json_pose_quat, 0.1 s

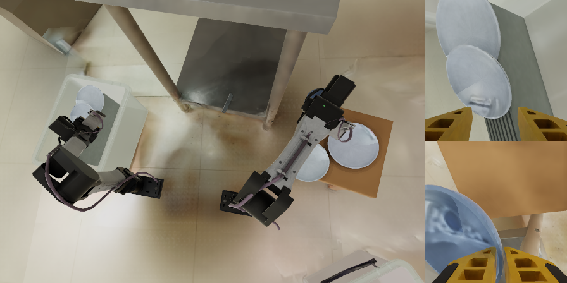R 328 -399 383, 35 -14 -93, -81 44 -38, 4. L 220 494 258, 54 44 -72, -31 -69 -65, 36. Camera 31 -214 1126, 21 17 -96, 17 -98 -14
{"right": {"position": [0.328, -0.399, 0.383], "rotation": [0.115, -0.506, 0.841, -0.155], "gripper": 0.004}, "left": {"position": [0.220, 0.494, 0.258], "rotation": [0.307, -0.893, 0.249, -0.214], "gripper": 0.036}}

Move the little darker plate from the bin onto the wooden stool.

{"right": {"position": [0.332, -0.413, 0.379], "rotation": [0.108, -0.478, 0.855, -0.171], "gripper": 0.000}, "left": {"position": [0.214, 0.497, 0.236], "rotation": [0.289, -0.906, 0.223, -0.216]}}
